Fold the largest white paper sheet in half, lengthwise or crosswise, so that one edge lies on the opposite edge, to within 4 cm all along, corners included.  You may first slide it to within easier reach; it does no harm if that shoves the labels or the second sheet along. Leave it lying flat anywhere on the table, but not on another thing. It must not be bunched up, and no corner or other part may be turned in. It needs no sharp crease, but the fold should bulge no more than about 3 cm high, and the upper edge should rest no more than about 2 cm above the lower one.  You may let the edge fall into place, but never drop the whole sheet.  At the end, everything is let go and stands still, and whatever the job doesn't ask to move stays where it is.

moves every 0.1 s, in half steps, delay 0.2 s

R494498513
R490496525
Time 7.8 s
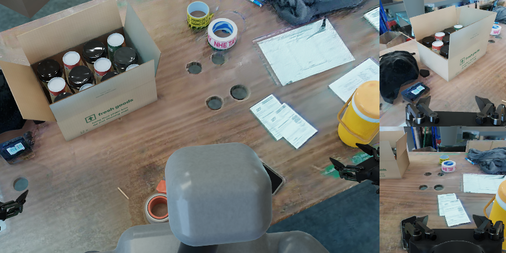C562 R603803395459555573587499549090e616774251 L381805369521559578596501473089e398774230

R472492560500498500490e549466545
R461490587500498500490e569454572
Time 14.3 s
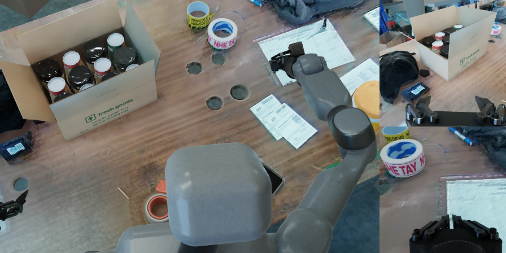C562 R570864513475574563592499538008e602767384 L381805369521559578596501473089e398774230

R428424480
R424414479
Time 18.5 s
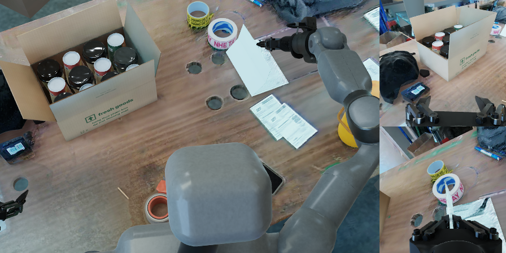C562 R556832507447567552584540535009e605751382 L381805369521559578596501473089e398774230

R513540504
R504518501
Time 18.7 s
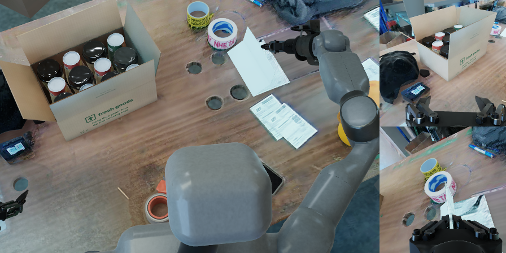C562 R560837509447567552585540535009e603754384 L381805369521559578596501473089e398774230

R500508500
hold
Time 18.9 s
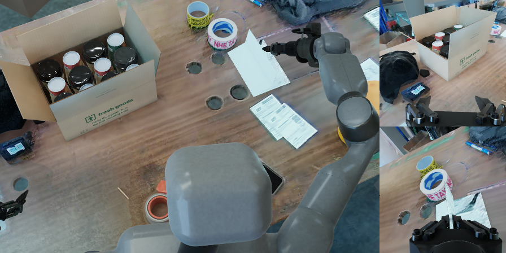C562 R561840509447567552585540535009e602756385 L381805369521559578596501473089e398774230

R498502500
R496504497
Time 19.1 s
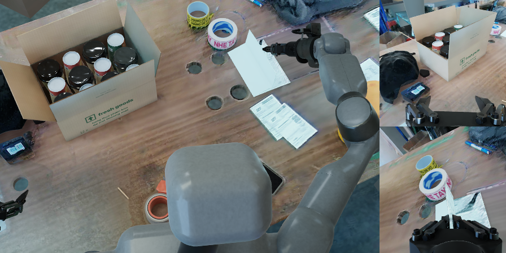C562 R561841509447568552585540535009e601756385 L381805369521559578596501473089e398774230

R496504497
R498504498
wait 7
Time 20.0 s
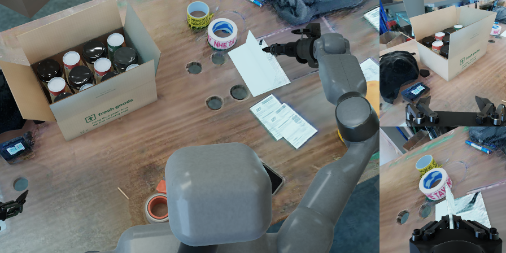C562 R561841509447568551585540535009e601756385 L381805369521559578596501473089e398774230

R498500500500500502517
R498500500500500502517
R500498500500500500515
R500496502500500500505
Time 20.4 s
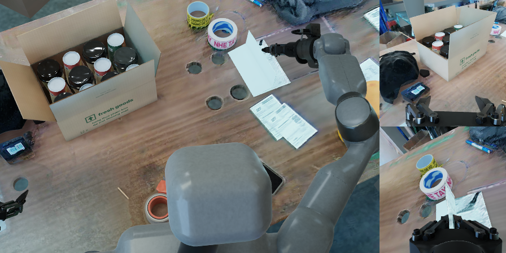C562 R561841509447568551585540535015e601756385 L381805369521559578596501473089e398774230

hold
hold
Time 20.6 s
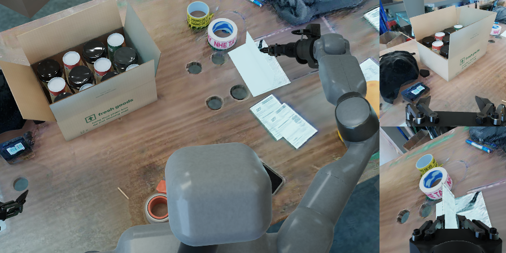C562 R561841509447568551585540535024e601756385 L381805369521559578596501473089e398774230

hold
hold
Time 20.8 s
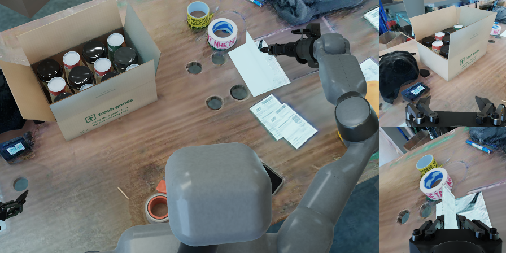C562 R561841509447567551585540535025e601756385 L381805369521559578596501473089e398774230

R505490495500500500507
R510480489500500500507
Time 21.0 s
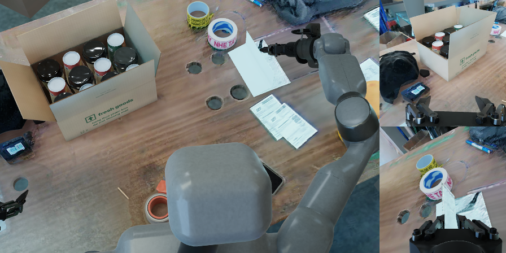C562 R561841509447568551585540535025e601756385 L381805369521559578596501473089e398774230

R521464481503502496521
R529452474503502492517
